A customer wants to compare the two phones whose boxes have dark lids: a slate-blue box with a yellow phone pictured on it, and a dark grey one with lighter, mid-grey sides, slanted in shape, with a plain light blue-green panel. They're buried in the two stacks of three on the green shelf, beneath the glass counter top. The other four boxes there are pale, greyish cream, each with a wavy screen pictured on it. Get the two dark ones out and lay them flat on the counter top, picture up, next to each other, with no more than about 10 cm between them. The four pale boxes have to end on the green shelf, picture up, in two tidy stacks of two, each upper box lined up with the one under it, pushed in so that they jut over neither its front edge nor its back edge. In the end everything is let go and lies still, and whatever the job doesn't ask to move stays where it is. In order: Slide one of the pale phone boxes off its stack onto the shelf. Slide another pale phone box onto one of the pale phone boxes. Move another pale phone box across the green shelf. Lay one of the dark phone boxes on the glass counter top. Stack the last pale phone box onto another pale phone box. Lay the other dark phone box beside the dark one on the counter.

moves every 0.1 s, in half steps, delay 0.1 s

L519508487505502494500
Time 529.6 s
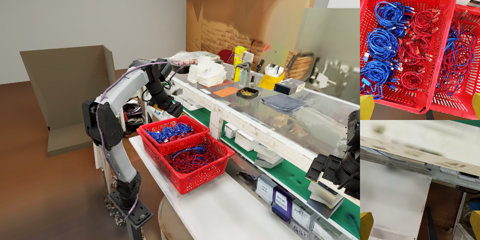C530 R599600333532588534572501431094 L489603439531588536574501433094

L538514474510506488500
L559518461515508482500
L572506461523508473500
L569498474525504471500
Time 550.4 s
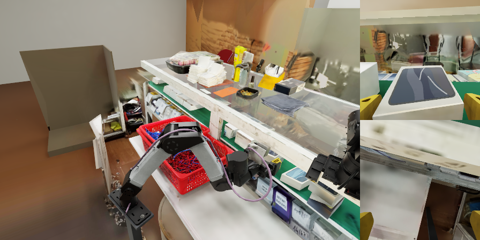C530 R599600333532588534572501431094 L590630407579485559560501420078

L499502502499500502460
L499504502499500502460
L500504500499500502460
L500504500499500502460
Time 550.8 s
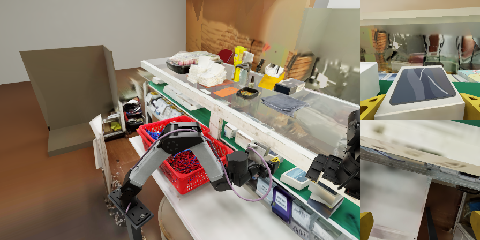C530 R599600333532588534572501431094 L590630407579485559560501420066

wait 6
L496458499501500490490
L494412498501502480490
L493412499501502477490
L491412498501502477490
L482406490502502476490
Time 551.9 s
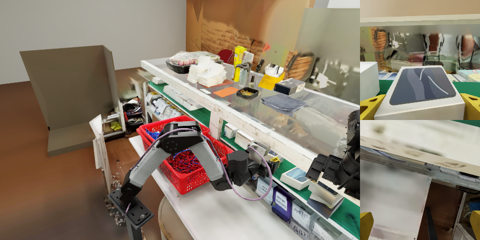C530 R599600333532588534572501431094 L590630407579486559560501420066

L472398484502502476490
L473390485502502476490
L476382488502502473490
L484388491503500471490
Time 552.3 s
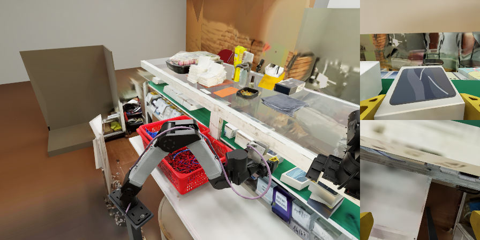C530 R599600333532588534572501431094 L589629407580489559560502420066

L485394493503500469490
L503400471503504469490
L520406449503508469490
L535404425503510469490
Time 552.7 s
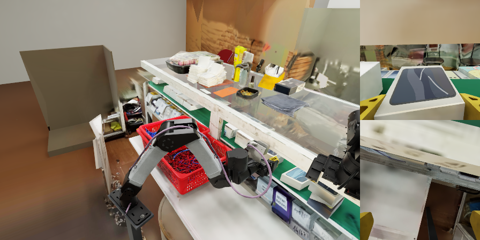C530 R599600333532588534572501431094 L589629406580490559560503420066

L545408407502514467490
L537416419502512470490
L534424426502510473490
L535424430501508474490
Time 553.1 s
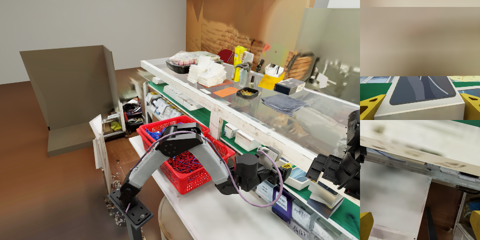C530 R599600333532588534572501431094 L597627393584489553553501415066

L532422441499506473490
L531432445499506473490
L530442446499506473490
L522442458500506472490
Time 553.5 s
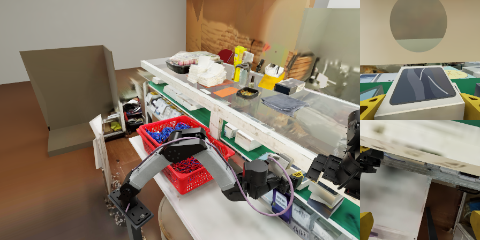C530 R599600333532588534572501431094 L603629385586490549550502413066

L512450479501502474490
L505460494501502477490
L503462497501500477490
L502470494501502483490
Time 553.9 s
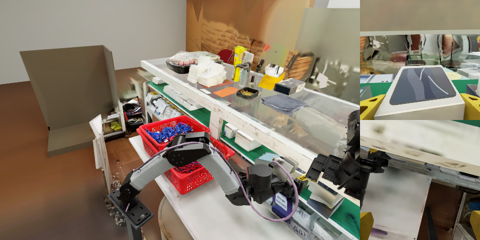C530 R599600333532588534572501431094 L606630383586487549549500413066

L502476488502502488490
L501482490502502491490
L501488490502502494490
L501494490503502497490
L502500488504502498490
L502506488504502501490
L502506488
L503506490
L503506490
L502506491
L502506488
L502506488
L502506491
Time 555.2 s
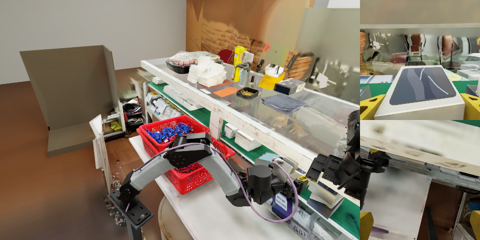C530 R599600333532588534572501431094 L606630383586486549549500413066

L502506494
L501504496
L501504496
L503504497
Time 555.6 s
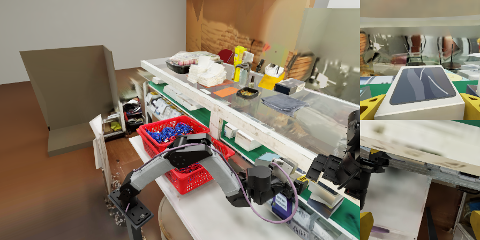C530 R599600333532588534572501431094 L606630383586485549549501413066

L503504497
L503504497
L501504496
L501504496
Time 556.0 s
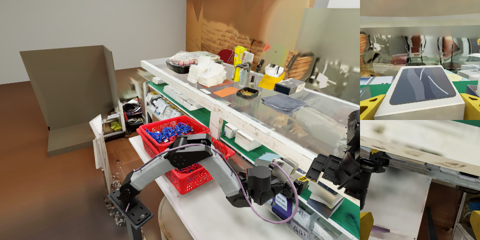C530 R599600333532588534572501431094 L606630383586485549549501413066

L500504497
L500504497
L500504497
L500504497500500503519
L500504497499500502519
L500504497499500502518
L499492502
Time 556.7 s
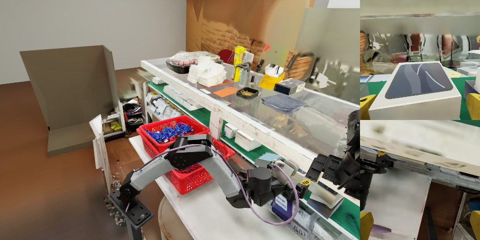C530 R599600333532588534572501431094 L606632381587487548549503413084

L498482509500498494500
L497480510500498494500
R498514506510504488500 L474470496498498493500
R495528512518506476500 L452462483499500492500
R496530515524510468500 L427464472497500497500
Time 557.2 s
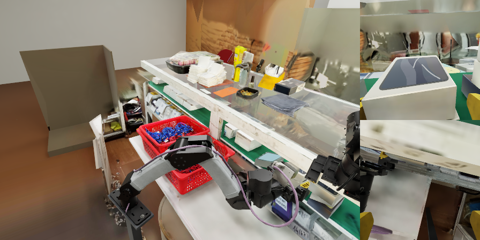C530 R598603333533588534572500431094 L605635381587489547548504412084

R506510524532512462500 L414450462493498499500
R520492530534516463500 L423440467491496495500
R521494531534516463500 L420450493487490500500
R520498532535518462500 L413478516487486510500
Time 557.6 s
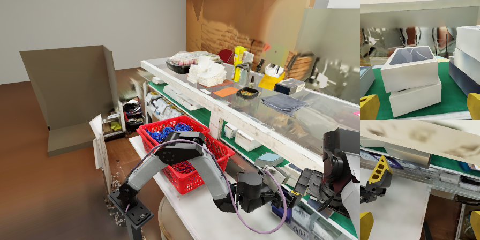C530 R596609334546579541571496430094 L594633373589493545545504411084

R516496527533516467500 L421496528488486514500
R516492524533516467500 L437500549490482512505
R519484524536516467500 L451504571491480508506
R515490523534516466500 L452514585492478509500
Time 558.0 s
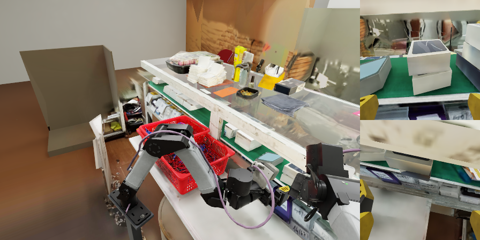C530 R596614337559565547567493426094 L584633376587502549549503413089

R513492522535516464500 L450516596494476508500
R512490523537518466500 L451508592493478505500
R512488520536518467500 L455500578493482502500
R513476516531514476500 L467490551494488500500
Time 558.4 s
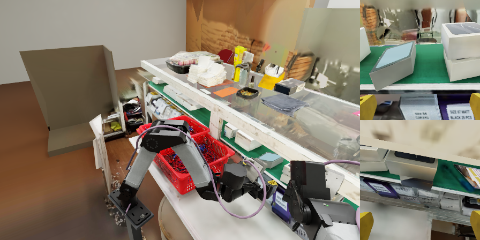C530 R596618339568553551564491424094 L578639388582508556556504417090

R513478516535516472500 L476490540496490499500
R510482516538516467500 L480492536496490499500
R505490512532512472500 L481494531496492499500
R507484511529512472500 L484490525498492499500
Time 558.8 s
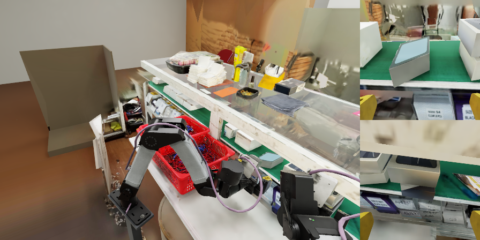C530 R596621341576539552560491420094 L576640393580510560560503420090

R508472512529512475500 L487486518500494497500
R504482511526512475500 L488482514
R504490511522510480500 L490482512
R502488510521510481500 L490482512
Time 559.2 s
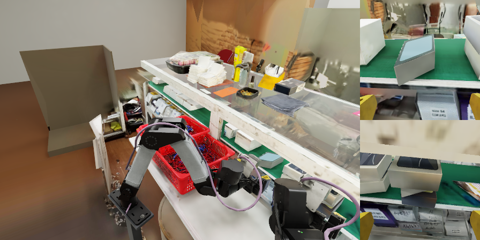C530 R596622342581525553556492418094 L575641395579511560560503420090

R502482510528512476500 L490484512
R501480511535512472500 L491486511
R501480508533512473500 L495492506
R502468504528510482500 L497498503
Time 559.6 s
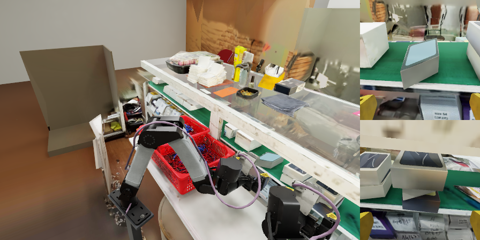C530 R596625344585513551552490415094 L574639396578510561561502421090

R501450498529506490500
R500456494524504494500
R498472496515502497500
R498482496510502498500
